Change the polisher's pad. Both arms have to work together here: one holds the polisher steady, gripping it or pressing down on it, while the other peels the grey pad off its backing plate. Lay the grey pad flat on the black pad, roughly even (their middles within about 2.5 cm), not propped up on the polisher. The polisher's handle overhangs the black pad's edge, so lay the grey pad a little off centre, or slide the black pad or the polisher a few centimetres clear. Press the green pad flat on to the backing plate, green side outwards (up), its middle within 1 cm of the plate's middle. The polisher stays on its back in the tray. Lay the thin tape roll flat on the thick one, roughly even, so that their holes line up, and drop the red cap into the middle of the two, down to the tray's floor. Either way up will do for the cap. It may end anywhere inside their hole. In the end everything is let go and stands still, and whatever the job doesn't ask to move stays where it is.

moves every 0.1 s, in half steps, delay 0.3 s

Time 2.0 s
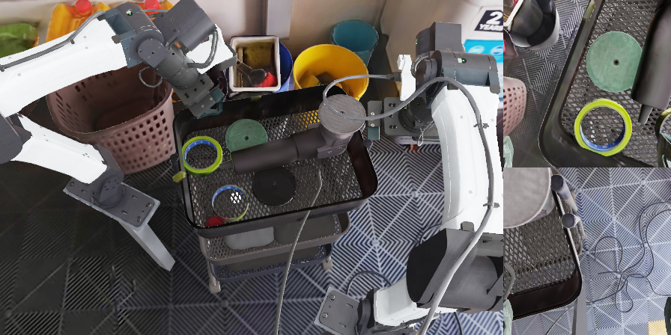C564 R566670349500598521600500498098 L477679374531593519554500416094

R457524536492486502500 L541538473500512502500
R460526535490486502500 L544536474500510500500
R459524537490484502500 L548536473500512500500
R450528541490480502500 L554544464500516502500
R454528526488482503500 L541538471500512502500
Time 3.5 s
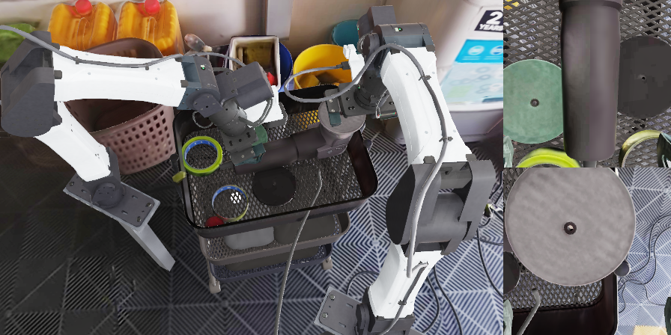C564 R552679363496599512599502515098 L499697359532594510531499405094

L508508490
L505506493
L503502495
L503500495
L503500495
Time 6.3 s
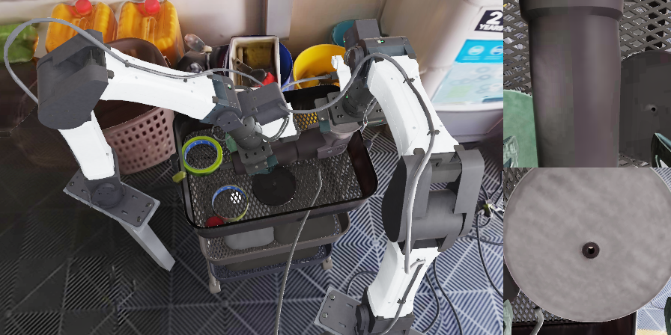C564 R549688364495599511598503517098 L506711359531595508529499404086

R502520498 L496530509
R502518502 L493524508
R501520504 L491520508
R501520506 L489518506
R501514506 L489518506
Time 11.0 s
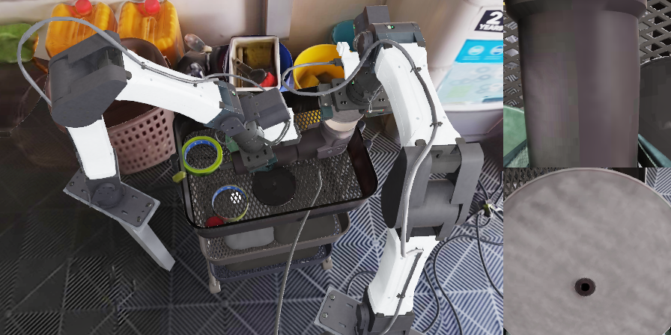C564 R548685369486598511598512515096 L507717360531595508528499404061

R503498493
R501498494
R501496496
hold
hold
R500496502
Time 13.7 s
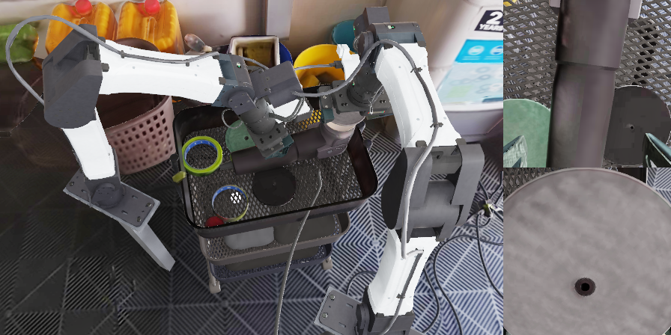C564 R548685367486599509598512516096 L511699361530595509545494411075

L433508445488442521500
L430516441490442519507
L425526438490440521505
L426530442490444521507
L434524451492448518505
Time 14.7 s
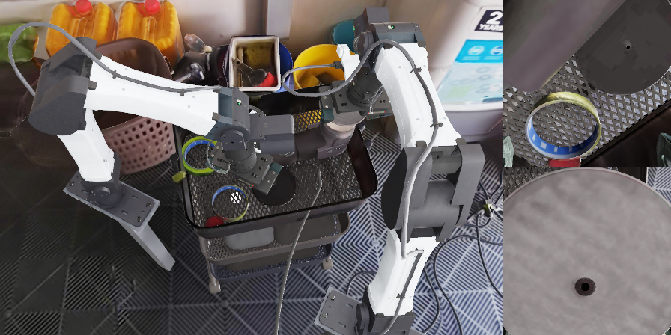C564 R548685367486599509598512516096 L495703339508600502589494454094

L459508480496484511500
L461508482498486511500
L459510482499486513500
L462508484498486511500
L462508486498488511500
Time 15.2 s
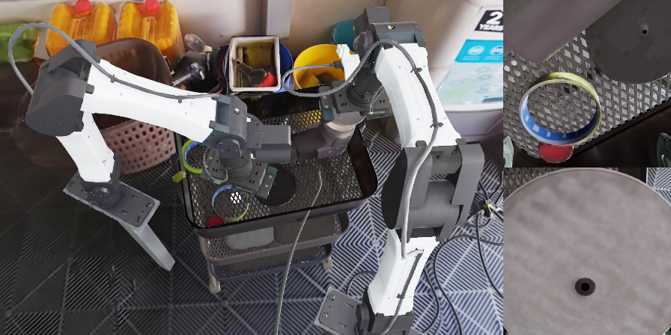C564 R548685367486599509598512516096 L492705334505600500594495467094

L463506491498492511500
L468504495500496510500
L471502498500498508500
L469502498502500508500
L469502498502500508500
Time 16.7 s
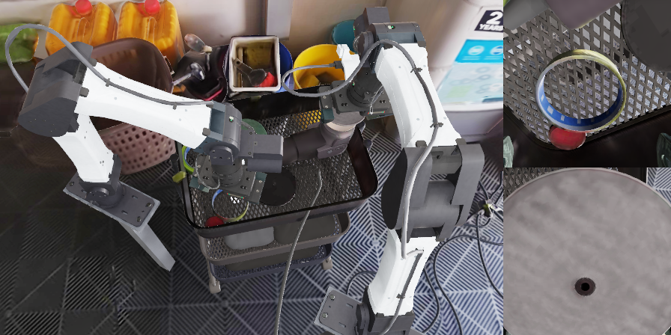C564 R548685367486599509598512516096 L487706332500600498596500474094

L497542505
L497546505
L507544505
L515540505
L515542503
L513540503
L511538504
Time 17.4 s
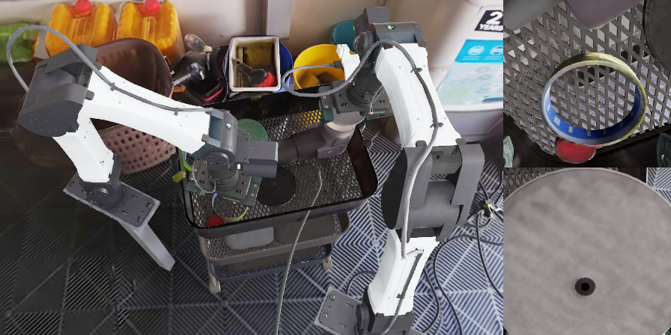C564 R548685367486599509598512516096 L484711332499600498596501474094

L511534504
L509532504
L507534505
L505532505
L505528503
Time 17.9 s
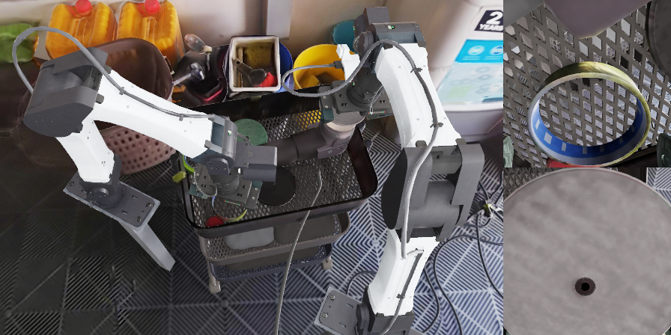C564 R548685367486599509598512516096 L485716332501600498596499474094

L507520503
L505518503
L503516503
L503516503
L501516504
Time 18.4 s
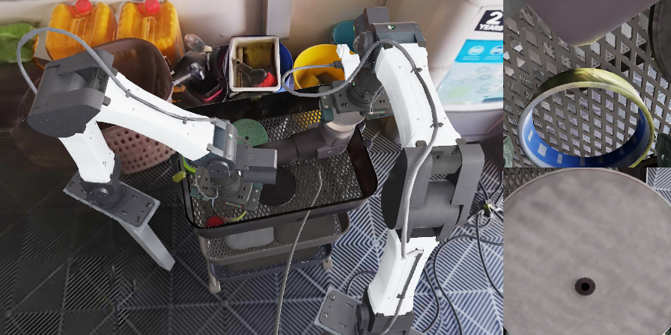C564 R548685367486599509598512516096 L486718332501600498596498474094

L501514504
L500508502
L502502502
hold
hold
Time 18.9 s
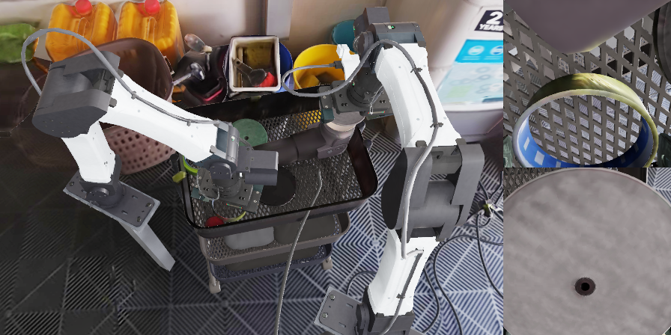C564 R548685367486599509598512516096 L486720332500600498596499474094

hold
L500500500500500502495
L500500500500500502495
L500500500500500500494
L502498500500500500494
L502496500500500500494
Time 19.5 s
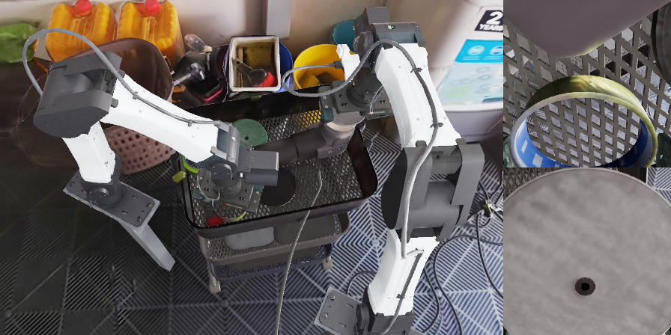C564 R548685367486599509598512516096 L486721332500600499596500473089

L502496500500500500494
L502496500500500500494
L502496500500500500494
L502496502500500500495
L502498500500500500495
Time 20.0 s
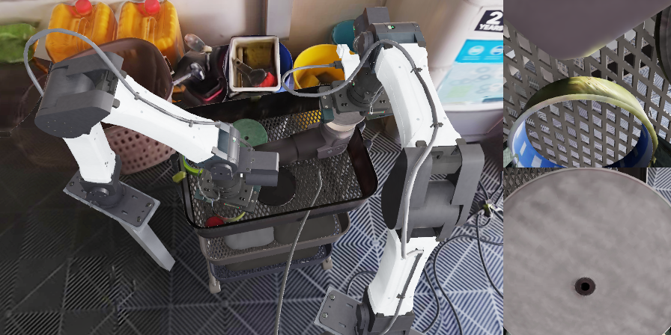C564 R548685367486599509598512516096 L486721332500600499596500473081

L510494500500500500507
L516490499
L514462499
L506436499
L496416499
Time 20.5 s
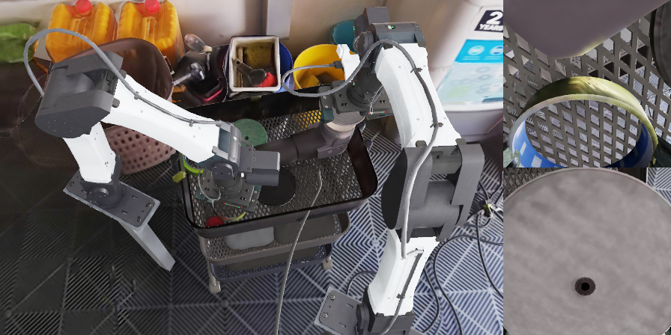C564 R548685367486599509598512516096 L487720332500600499596500473081

L487404505500510500500
L479398509500518500500
L475420509500518502500
R484490483 L464438530501528504500
R468480466500498498500 L451452549501538506500
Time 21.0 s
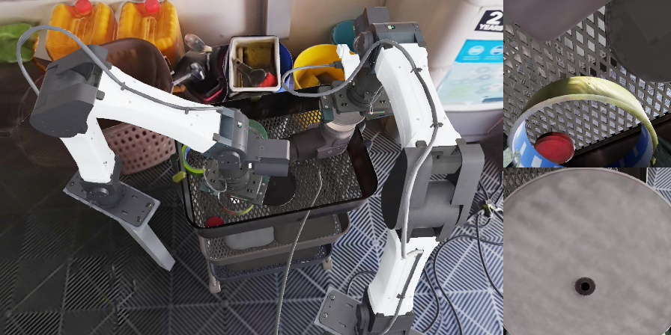C564 R548685367486599509598512516096 L490706332502600499595498470081

R469478468 L458464544501532504500
R457488460502496500500 L462464543500536500500
R451506451500498498500 L466466540500538498500
R445522444498498498500 L465464548500538498500
R440522447502498498500 L464464551499540496500
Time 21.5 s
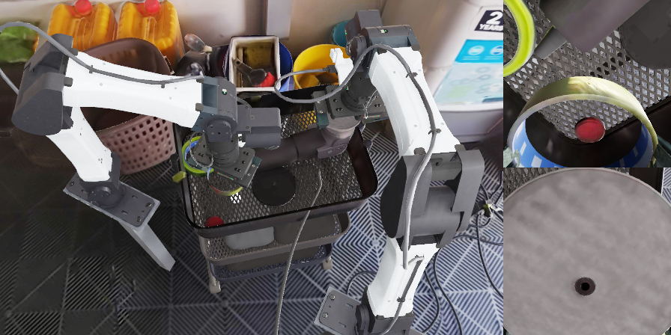C564 R545683363488599509598511518096 L485697339499600499590501457081

R441522451505498497500 L463464549499542496500
R443520453505500497500 L465464548499544496500
R441520455506500499500 L467468546499544496500
R441522455506502499500 L468472544499546496500
R441524453506502499500 L470476541499544496500
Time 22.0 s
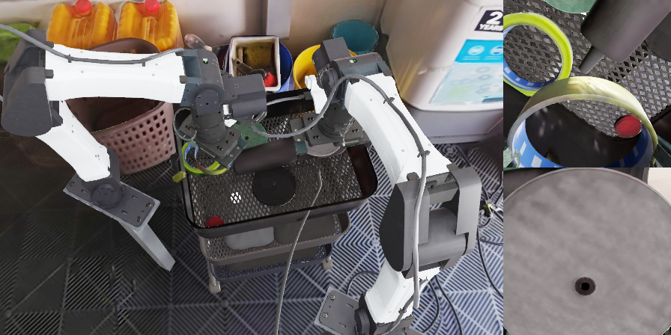C564 R533688350490599505597509523095 L478692349498600499580501440081

R443530455506502499500 L475484538499546494500
R444534457506502499500 L479492535501548494500
R452534465506504499500 L483498528501544494500
R465548481506504499500 L488518519501544494500
R478558494506506501500 L490534510501542494500
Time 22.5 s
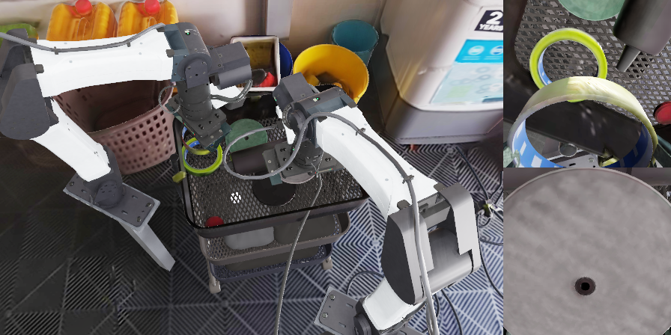C564 R521695336492600505596506528095 L471689360497600498562500421081

R486560503506506501500 L495542507501538494500
R485548507506504501500 L504532509502530491500
R484528512507502503500 L512530510502524489500
R488516511 L512532508502522489500
R493514508 L511534504502520489500
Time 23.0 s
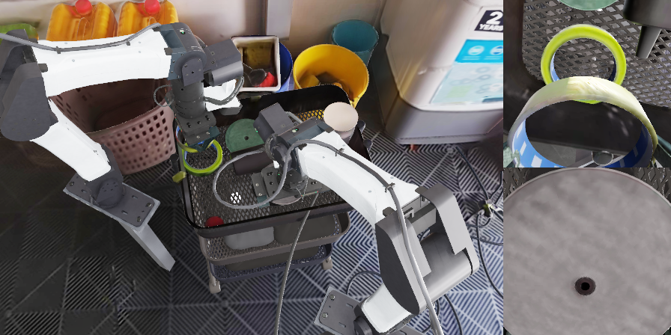C564 R517704331493600506596505527095 L468695362495600497542499409081

R497512505 L511530504502516491500
R498512502 L511526504502514491500
R498512500 L511524504500512492500
R500512498 L511524502500510492500
R500510498 L509526502501510494500
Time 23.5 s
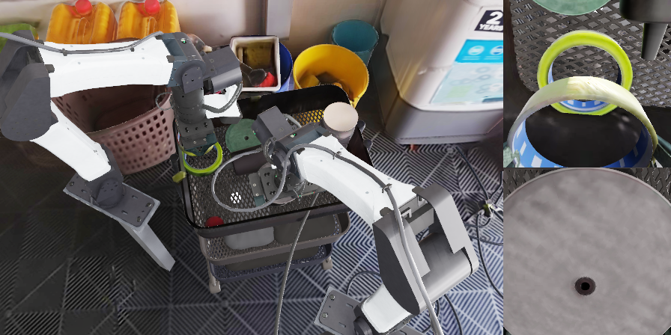C564 R515705333491599509596506527095 L468700363496600498531499405081

R500506498 L508524500499508494500
L508518500499506494500
L508514500499504494500
L506512501
L504510499
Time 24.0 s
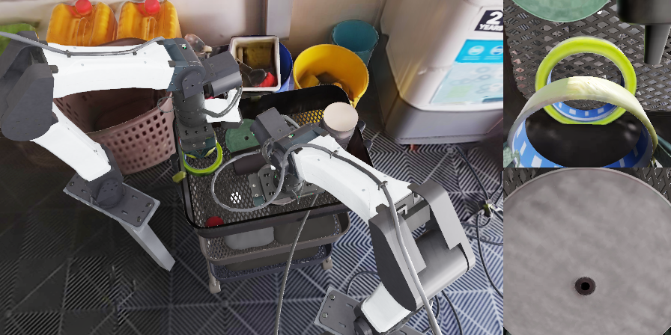C564 R515707333492599508596505526095 L468702363497600498525499403081

L503510497
L503510497
L504508499
L504504499
L506500499
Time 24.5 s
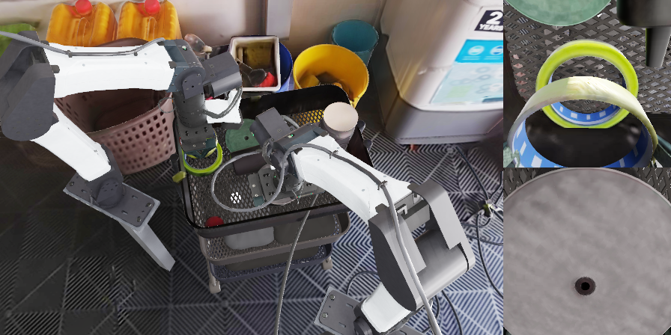C564 R515707333492599508596505526095 L469704363498600499524499403081

L503500497
hold
hold
hold
hold
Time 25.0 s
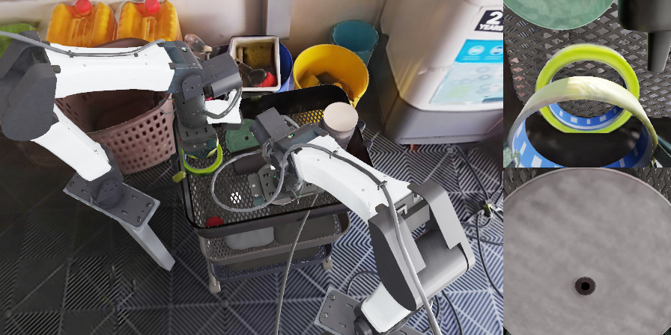C564 R515707333492599508596505526095 L469704364500600499524499403081

R500522498498500498500 L497518497
R500540498496500499500 L497534495
R500550498 L497542495
R498536502 L504530499
R493524508 L506526501
R492518512503500503500 L506524501
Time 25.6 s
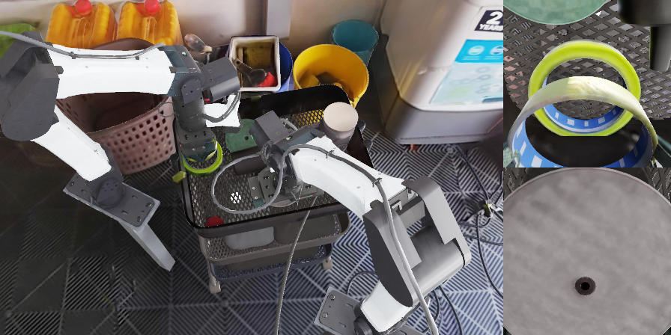C564 R516711332494600506596504527095 L468707363499600498524498403081

R494522509 L504524501
R495522507 L504522501
R497518505 L504520501
R495516507 L504520501
R497510507 L504514501
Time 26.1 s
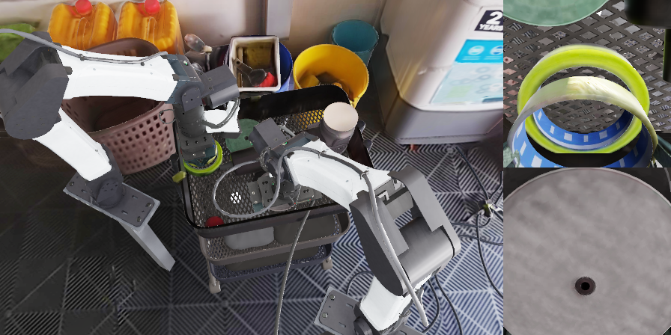C564 R516717332494600505596504527095 L468712363500600498524498403081

R497512507 L502514500
R497510505 L502512500
R499508504 L502512500
R498506502 L502508500
L502506500
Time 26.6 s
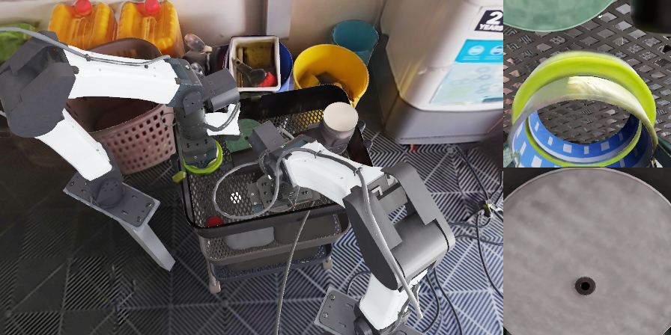C564 R515720333494600506596504527095 L468715363500600498524498403081

hold
L500504498
hold
hold
hold
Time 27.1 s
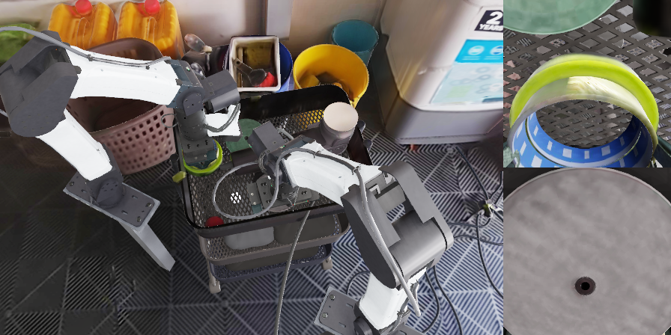C564 R515720333494600506596504527095 L468716363500600498524498403081

hold
hold
R500500500500500500514 L500502500500498502514
L500500500500498502511
L500500500500500502506
hold
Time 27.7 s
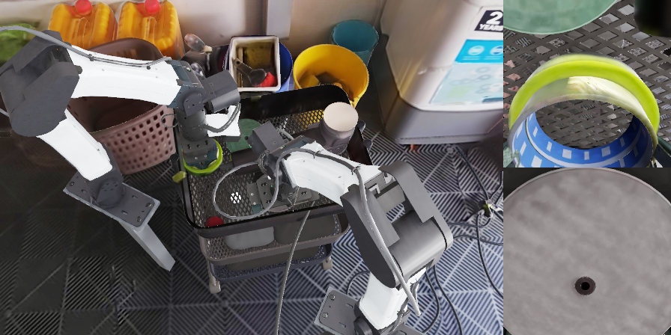C564 R515720333494600506596504527095 L468716363500600498525498403083

L500496502
hold
R503500495494500499500 L500482502
R504498489487500497500 L500468500
R505496487483500496500 L502438502
R502490489485500495500 L505420503
R501486496489500498500 L502420502
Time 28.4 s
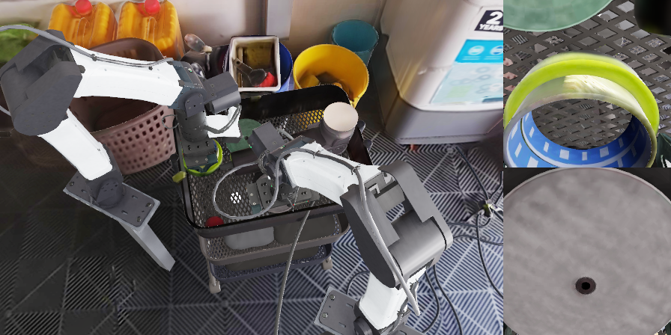C564 R515721333494600504596504526097 L468716362498600497525498403092

R501488496492500500500 L495432497
R500490498 L488444492
R498490502 L489450494
R497488507 L491454496
R495488507 L493458497
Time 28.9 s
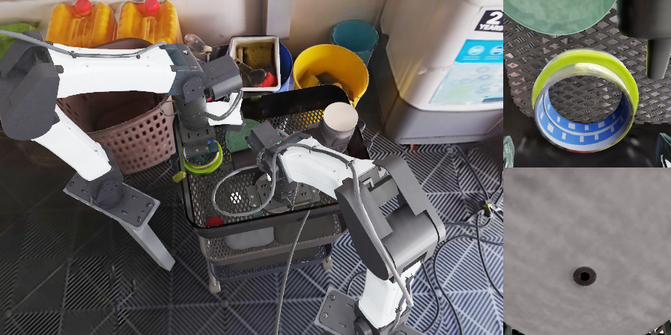C564 R516721331496600497596504526097 L470705363500600498525498403092

R497490507 L495462497
R500496502 L498464498
L498466500
L498466500
L498468500
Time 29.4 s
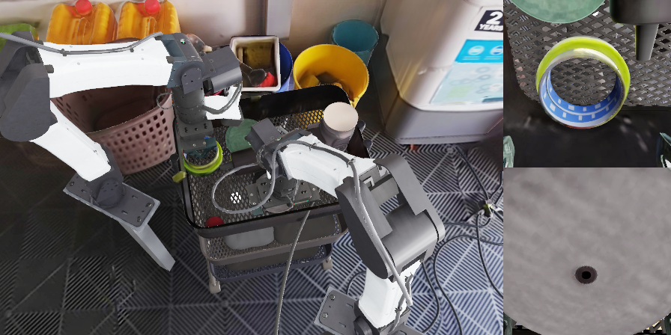C564 R515720331496600496596505526097 L469699363498600497525498403092

L498474500
L500480500
L500484500
L500484502
L502484502
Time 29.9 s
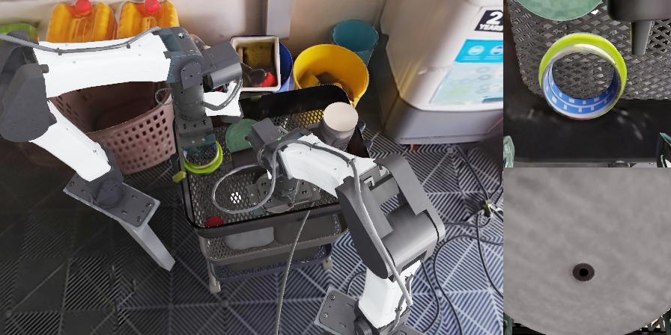C564 R516720331496600496596505526097 L469696363497600497525498403092

L502486502
L502490502
hold
hold
hold
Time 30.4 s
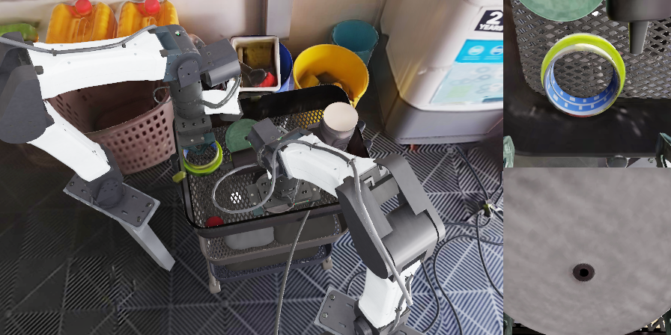C564 R516720331496600496596505526097 L469694363499600498525498403092

hold
R498476500 L477496480495490497495
R498452500 L457490460492478493495
R500438500 L442490449488472492494
R501420496508496498500 L436494440485468495494
R504406491512492499500 L440500439479468498494
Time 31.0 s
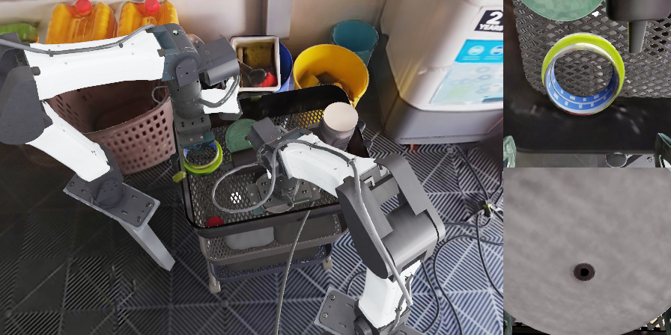C564 R515719332496600496596505526097 L467692362502600499527498404088

R506396491518490498500 L442504437477466499494
R506422491514492497500 L457506452482474502494
R503428503517488494500 L466506448480468500494
R500430518521484493500 L473508440478462501494
R498440521519486494500 L479512447480468500494
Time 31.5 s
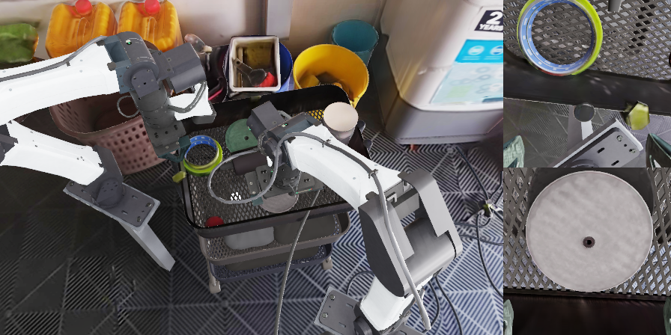C564 R514703333494600503596505529097 L456689351510599493542490410077

R490452541524486497500 L490510445480466500494
R486470558526484497500 L503512446478462501494
R484480561524486497500 L506514450478464503494
R479496574523486495500 L515514456480462500494
R475510583523486495500 L526516460482462500494
